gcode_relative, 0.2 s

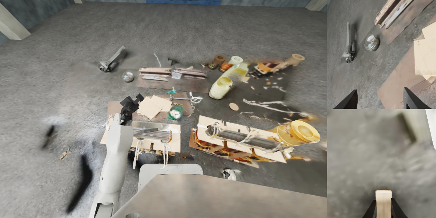R 47 -460 15, 10 -7 -99, -52 -85 0, 15. L 570 277 599, 89 6 -46, -34 -60 -72, 47. Base. Camera 161 59 1157, 51 0 -86, 0 -100 0

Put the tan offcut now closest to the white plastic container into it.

T1 G91 G1 X10.1 Y3.9 Z24.5 A0.2 B-0.7 C-0.1 S10.8
T2 G91 G1 X0.0 Y0.0 Z0.0 A0.0 B0.0 C0.0 S48.0
